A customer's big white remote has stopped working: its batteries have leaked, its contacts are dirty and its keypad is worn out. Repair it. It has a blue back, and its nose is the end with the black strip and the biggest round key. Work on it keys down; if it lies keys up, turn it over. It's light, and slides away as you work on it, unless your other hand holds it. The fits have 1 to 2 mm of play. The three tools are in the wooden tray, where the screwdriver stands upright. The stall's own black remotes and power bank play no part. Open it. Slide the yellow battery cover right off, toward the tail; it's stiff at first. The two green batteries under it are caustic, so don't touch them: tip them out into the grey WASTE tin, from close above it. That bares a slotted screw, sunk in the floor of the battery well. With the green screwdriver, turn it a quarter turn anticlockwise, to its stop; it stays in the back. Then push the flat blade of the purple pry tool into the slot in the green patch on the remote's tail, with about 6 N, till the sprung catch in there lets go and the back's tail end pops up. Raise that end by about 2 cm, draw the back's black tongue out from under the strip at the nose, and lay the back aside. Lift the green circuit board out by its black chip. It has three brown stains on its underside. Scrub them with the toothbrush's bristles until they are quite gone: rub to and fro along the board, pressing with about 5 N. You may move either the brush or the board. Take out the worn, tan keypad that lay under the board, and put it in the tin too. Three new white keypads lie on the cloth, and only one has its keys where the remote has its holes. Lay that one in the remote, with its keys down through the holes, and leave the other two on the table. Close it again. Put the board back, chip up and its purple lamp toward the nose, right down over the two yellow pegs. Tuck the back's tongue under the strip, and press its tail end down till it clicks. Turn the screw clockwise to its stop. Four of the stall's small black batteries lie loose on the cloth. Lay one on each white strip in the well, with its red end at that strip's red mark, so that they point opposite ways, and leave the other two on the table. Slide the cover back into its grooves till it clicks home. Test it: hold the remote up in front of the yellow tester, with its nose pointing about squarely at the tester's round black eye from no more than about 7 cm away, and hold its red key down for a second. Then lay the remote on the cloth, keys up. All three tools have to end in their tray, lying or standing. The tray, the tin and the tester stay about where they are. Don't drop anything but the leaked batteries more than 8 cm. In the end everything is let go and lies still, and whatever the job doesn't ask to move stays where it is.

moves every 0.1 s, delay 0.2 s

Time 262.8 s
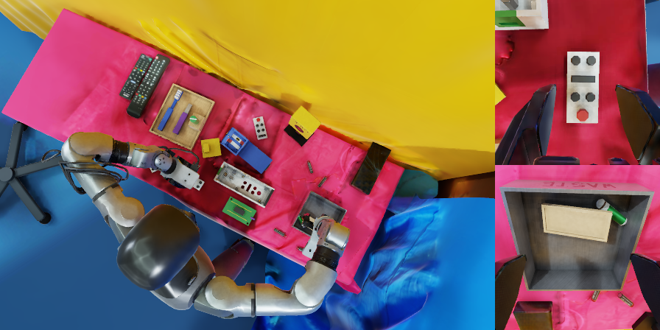C582 R552766243503600506412500548079e532701209 L457777275538589474448498415046e405703286

L499507501
L499505501
L499506500
L498506500
L499507500
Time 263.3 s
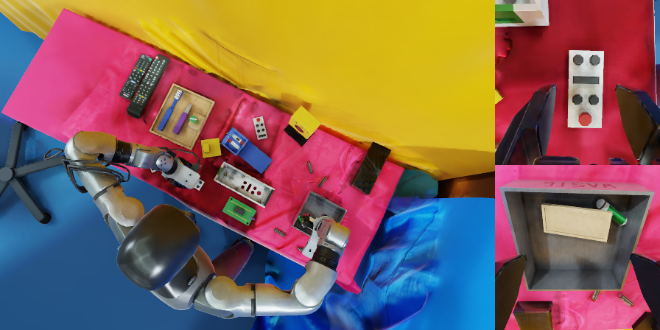C582 R552766243503600506412500548079e532701209 L457779275539589475448499414046e406705287

L498507501
L499507500
L498507500
L499507500
L498505500
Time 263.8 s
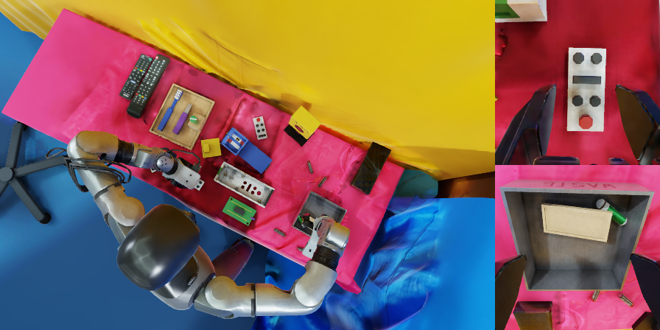C582 R552766243503600506412500548079e532701209 L457782275539589475448499414046e407706288

L499504500
L499504500
L498504500
L498503500
L498502500
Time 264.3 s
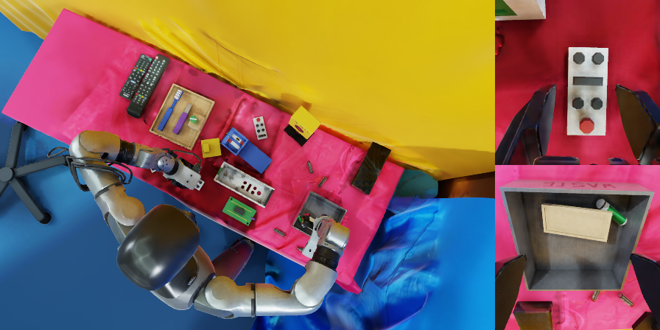C582 R552766243503600506412500548079e532701209 L457783275539589475448499414046e408707288

L498502500
L498502500
L498502500
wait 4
L500500500500500500460
L500500500500500500460
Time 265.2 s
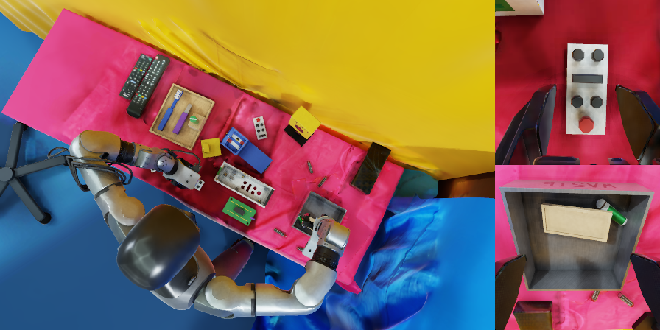C582 R552766243503600506412500548079e532701209 L457784275539589475448499414046e408707288

L500500500500500500468
L500500499500500500470
L500500500500500500470
L500500500500500500470
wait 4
L500487500
L500475499
L501465498
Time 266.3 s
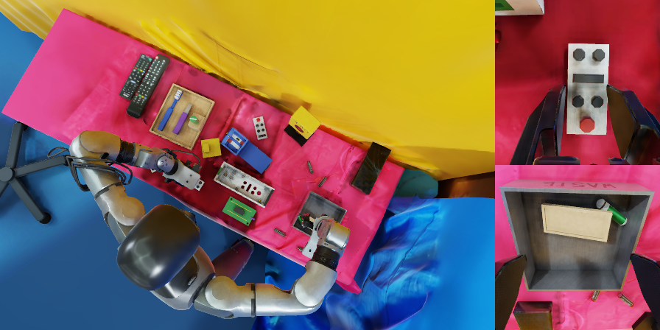C582 R552766243503600506412500548079e532701209 L456783276539589476449499414031e407706288

L501463496
L501476496
L501489497
L501497497
L501498499
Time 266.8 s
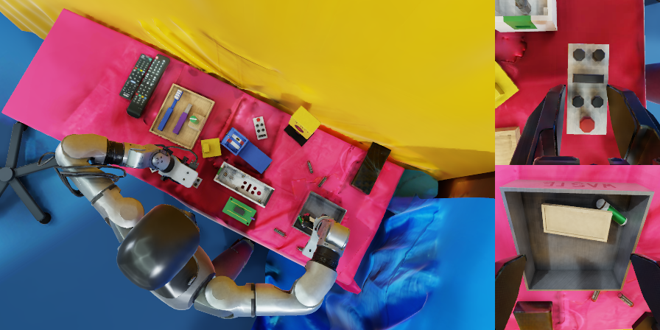C582 R552766243503600506412500548079e532701209 L456772276539589477449500414031e403700285

L501498499
L502498499
L502498499
L501498499
L502498499
L502498500
L502498500
L502498500
L502498500
L502498500
L502498500
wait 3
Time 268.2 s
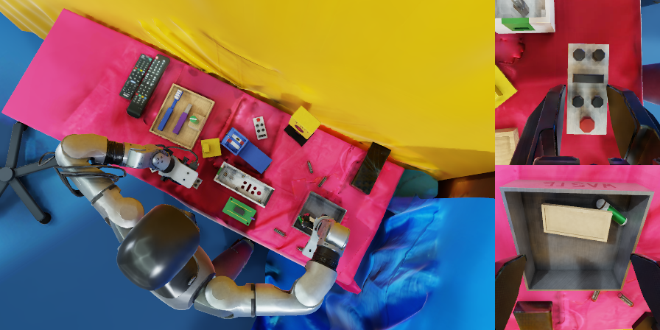C582 R552766243503600506412500548079e532701209 L457771276539589476449499414031e403700285

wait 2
R495496502501500503500 L503498500498501498490
R491493505503500505500 L506496499497500495490
R487491507504501508500 L509494501496500493490
R486490507504501508500 L508494501495499493490
R485490507504501508500 L507495501495499494490
R489492505504501506500 L506496501496499495490
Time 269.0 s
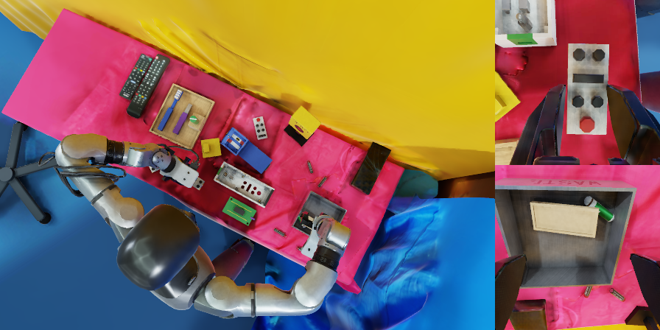C582 R549764245497600509412493548079e532700209 L459769275544585471447499415031e403700284

R488492505504501507500 L506496501497499495490
R488491506504501507500 L507495501496499494490
R485490507504500508500 L508495500495499493490
R485489507505501508500 L508494501495499493490
R485489507505501509500e499491499 L509494500495499493490
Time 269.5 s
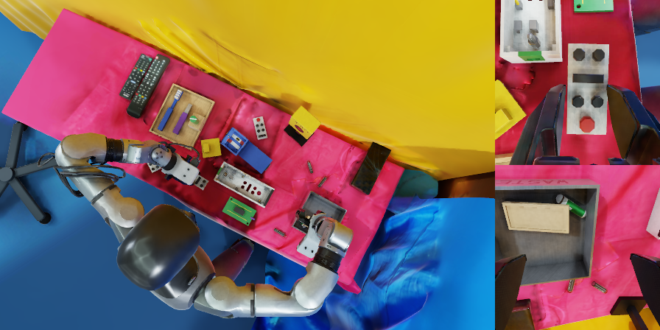C582 R545761247488598514414483548079e532699208 L462767275551580467448498415032e403700284

R489491506504501507500e499491500 L506496501496499495490
R489494504503500507500 L506496500496500495490
R487495503503501508500 L507496501496500494490
R486491505504501508500 L508495500495499493490
R485490506504501508500 L508494501495499493490
